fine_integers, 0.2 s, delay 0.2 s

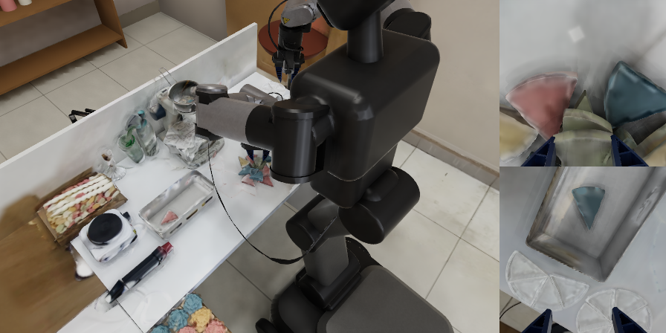R 451 -301 165, 0 0 -100, 75 66 0, 39. L 303 5 37, -1 -1 -100, -71 -71 2, 34. Camera -276 610 1011, 45 -44 -77, -70 -72 0
45101,-30136,16500,-12911,-28626,-27,3885,30298,524,3734,28895,-11928,-100,3389

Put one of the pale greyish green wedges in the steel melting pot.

45095,-30145,16486,-12921,-28626,-30,3831,29628,1179,8404,28894,-11936,-105,3026
